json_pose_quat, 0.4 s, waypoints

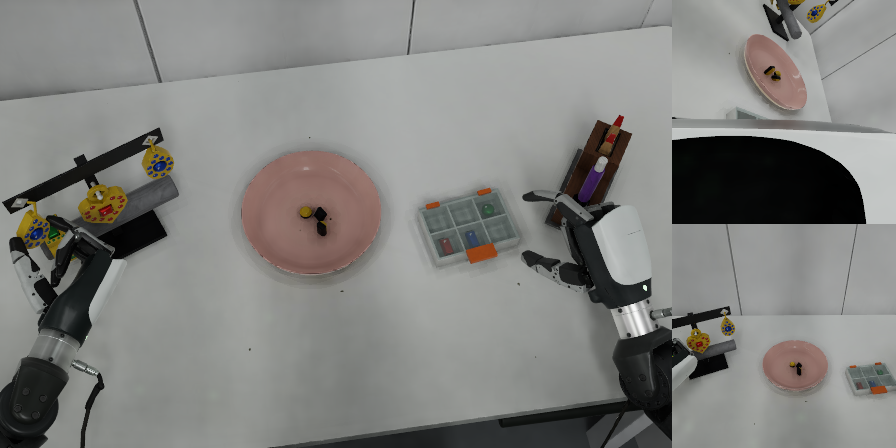R 438 -253 138, 40 86 -31, 68 -5 74, 69, tips -63 108 176, -56 199 166, -41 122 106, -58 127 97, -85 124 93. L 514 368 156, 79 59 19, 61 -73 -30, 39, tips -5 122 187, -6 182 181, 5 124 115, 23 129 113, 45 130 116. Camera -3 63 1093, 45 -7 -89, -14 -99 0
{"right": {"position": [0.438, -0.253, 0.138], "rotation": [0.075, -0.429, -0.686, -0.583], "gripper": 0.069, "thumb": [-0.063, 0.108, 0.176], "index": [-0.056, 0.199, 0.166], "middle": [-0.041, 0.122, 0.106], "ring": [-0.058, 0.127, 0.097], "little": [-0.085, 0.124, 0.093]}, "left": {"position": [0.514, 0.368, 0.156], "rotation": [0.354, -0.629, -0.103, -0.684], "gripper": 0.039, "thumb": [-0.005, 0.122, 0.187], "index": [-0.006, 0.182, 0.181], "middle": [0.005, 0.124, 0.115], "ring": [0.023, 0.129, 0.113], "little": [0.045, 0.130, 0.116]}}

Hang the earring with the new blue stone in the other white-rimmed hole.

{"right": {"gripper": 0.072}, "left": {"position": [0.516, 0.373, 0.153], "rotation": [0.357, -0.628, -0.102, -0.683], "gripper": 0.020, "thumb": [-0.005, 0.121, 0.187]}}
